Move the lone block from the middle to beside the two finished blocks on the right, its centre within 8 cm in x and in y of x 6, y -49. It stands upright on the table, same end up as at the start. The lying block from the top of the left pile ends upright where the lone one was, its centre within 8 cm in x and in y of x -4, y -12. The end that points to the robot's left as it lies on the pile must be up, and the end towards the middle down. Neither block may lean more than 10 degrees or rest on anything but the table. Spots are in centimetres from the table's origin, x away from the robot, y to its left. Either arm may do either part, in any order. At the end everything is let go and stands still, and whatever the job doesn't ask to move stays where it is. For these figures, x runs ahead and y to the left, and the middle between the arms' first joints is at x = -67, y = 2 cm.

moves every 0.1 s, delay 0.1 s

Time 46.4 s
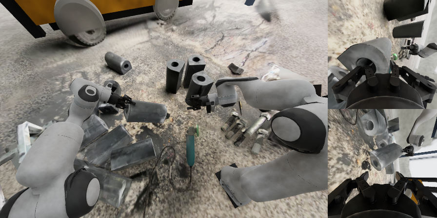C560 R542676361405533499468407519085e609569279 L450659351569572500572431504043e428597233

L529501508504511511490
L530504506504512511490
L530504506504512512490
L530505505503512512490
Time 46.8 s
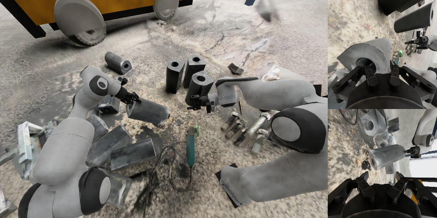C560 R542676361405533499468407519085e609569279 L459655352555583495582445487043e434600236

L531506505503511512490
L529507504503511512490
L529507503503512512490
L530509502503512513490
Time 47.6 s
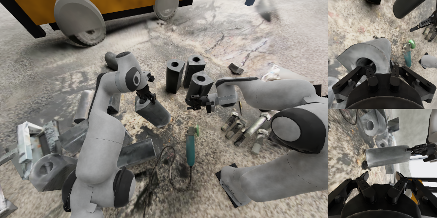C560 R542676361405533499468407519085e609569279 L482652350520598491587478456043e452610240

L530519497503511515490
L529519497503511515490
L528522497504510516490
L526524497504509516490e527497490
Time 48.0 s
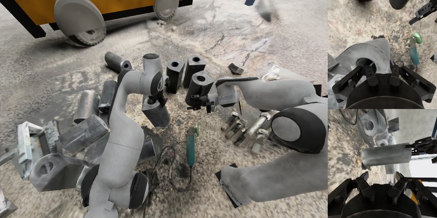C560 R542676361405533499468407519085e609569279 L494653346502600492583494445042e461614240

L514520500503506511490e517494492
L508520501503505509490e513483488
L503520501503506508490
L503522500503506510490
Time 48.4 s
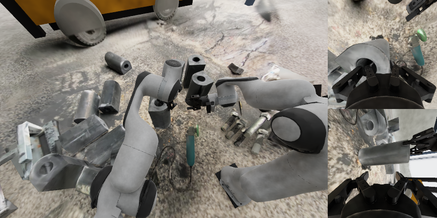C560 R542676361405533499468407519085e609569279 L504657343487599497579508439042e470611235

L505524499502505508490
L500523502502504506490
L493520505502504506490
L496521503502504506490
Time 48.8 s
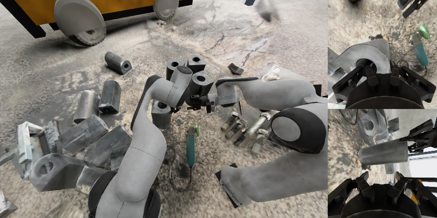C560 R542676361405533499468407519085e609569279 L508659340482598499576514437042e473605231

L498521502501503506490
L500521501500504505490
L502520499500504506490
L504520498500504506490
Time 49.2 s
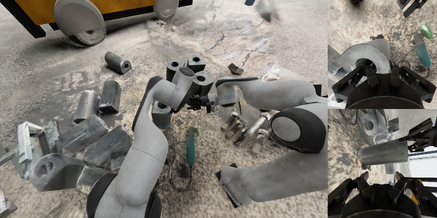C560 R542676361405533499468407519085e609569279 L508659340479598501575517436042e474603230

L504519498500504505490
L503519499499502504490
L501519500499502503490
L502518500499502503490
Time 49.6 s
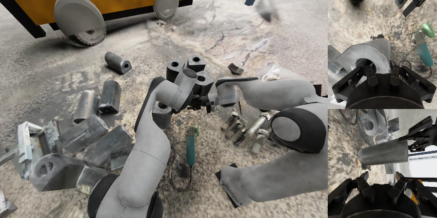C560 R542676361405533499468407519085e609569279 L509659339477597502574519435043e474603229

L500500500500500500490
hold
hold
L503501499
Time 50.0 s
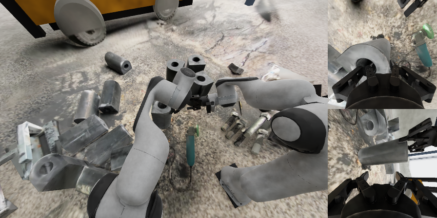C560 R542676361405533499468407519085e609569279 L508659340478598501575518437042e474604230

L503501498
L503501498
L503501498
L503501498
L503501498
L503501498
L503501498
L503501498
L503501498
L503501498
L501507500
L500513503
L500513503500502502534
L500513502500502502534
L500512502500502502534
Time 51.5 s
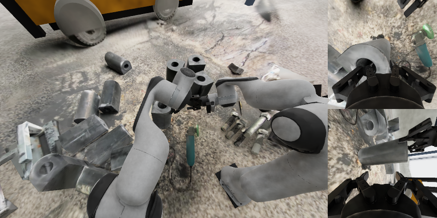C560 R542676361405533499468407519085e609569279 L508659340478598502575518437050e474603230

L499513500499502502526
L499513500499502502516
L499513500499502502507
L500510501
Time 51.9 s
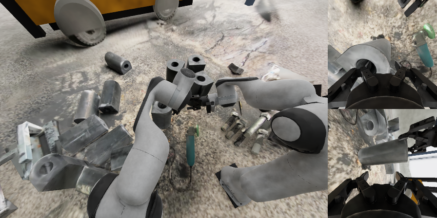C560 R542676361405533499468407519085e609569279 L508661340478597502575518436076e474604230

L500504500
hold
hold
hold
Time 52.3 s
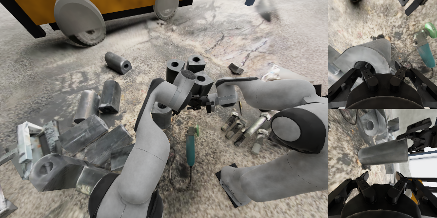C560 R542676361405533499468407519085e609569279 L508662340477597502574519435076e474604230

hold
hold
L502490500
L505480500
L506462495
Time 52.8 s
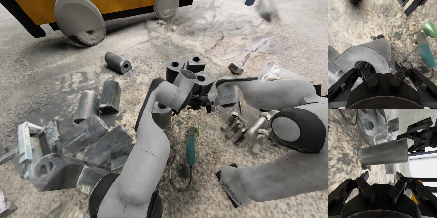C560 R542676361405533499468407519085e609569279 L508660340477597502574519435076e475605230

L505455490
L498454481499500500509
L493458474499500499509
L493478481499499500506
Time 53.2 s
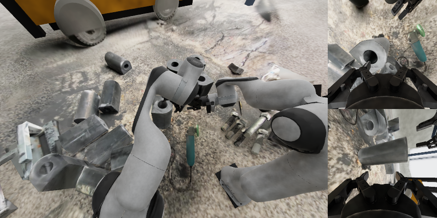C560 R542676361405533499468407519085e609569279 L509642335477597502574519435082e475605230

L497494493
L502509504
L502507503e501502502
L500496500
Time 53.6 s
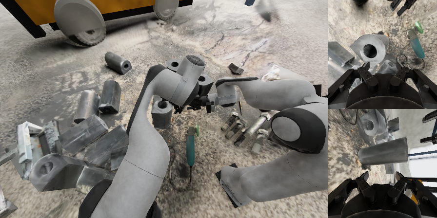C560 R542676361405533499468407519085e609569279 L508640332476597502574519435085e474597225

L499496499e498495497
L500503499e499497498
L501504501
hold
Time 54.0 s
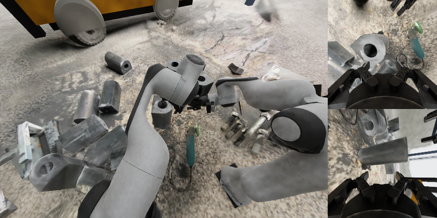C560 R542676361405533499468407519085e609569279 L508639332476597501574519436085e474597225

L499498500e499496498
Le499496497
hold
hold
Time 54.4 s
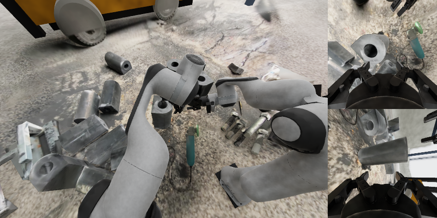C560 R542676361405533499468407519085e609569279 L508639332476597501574519436085e474597225

hold
hold
hold
hold
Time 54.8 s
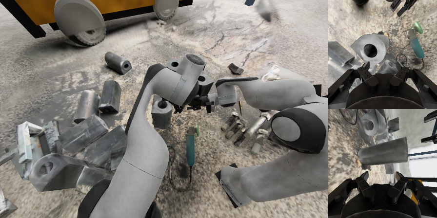C560 R542676361405533499468407519085e609569279 L508639332477597501574519436085e473597225

hold
hold
hold
hold
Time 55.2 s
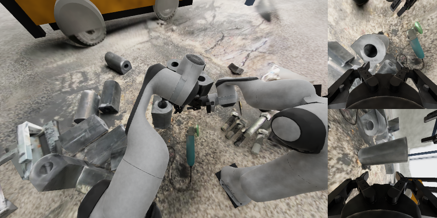C560 R542676361405533499468407519085e609569279 L508638332477597501574519436085e473596225

hold
hold
hold
hold
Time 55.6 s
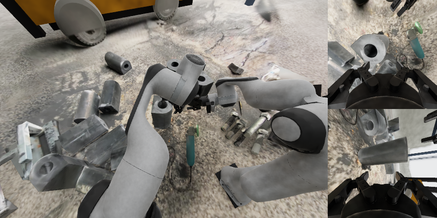C560 R542676361405533499468407519085e609569279 L508638332476597501574519436085e473596225

hold
hold
hold
hold
